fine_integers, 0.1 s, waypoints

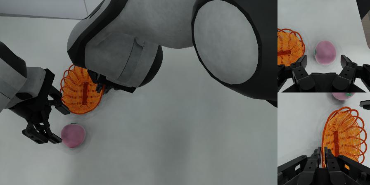R 455 137 38, 0 40 -92, 1 92 40, 7. L 318 220 60, -2 -47 -88, -100 4 0, 72. Camera -36 -6 772, 55 5 -83, 9 -100 0
45452,13708,3793,-194,-30739,-6360,744,31825,22036,6003,18983,-19800,4783,7223

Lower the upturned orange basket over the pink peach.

45472,13718,3743,-221,-30710,-6416,47,31860,23155,11744,18583,-20208,4698,3227
